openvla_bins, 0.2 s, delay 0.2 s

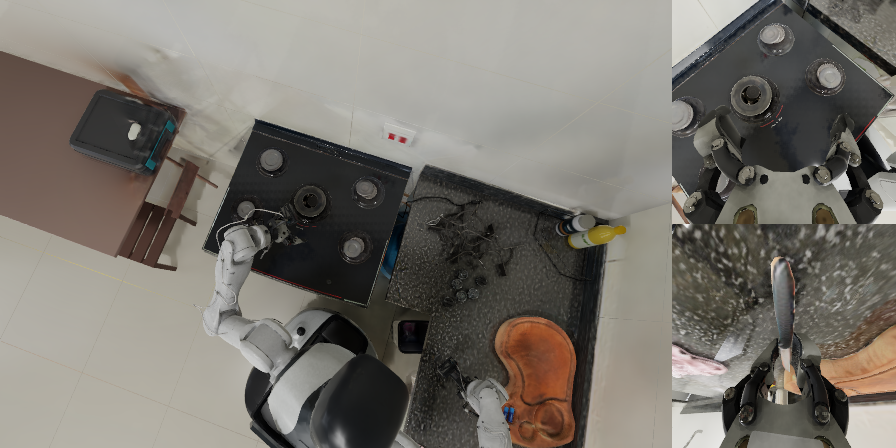R 470 595 1245, 4 28 96, 78 -61 14, 18. L -138 2 1247, 70 -25 67, 48 86 -18, 120. Camera 1406, 0 -22 -98

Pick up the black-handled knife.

127 124 120 128 128 128 0 128 128 128 128 128 128 255
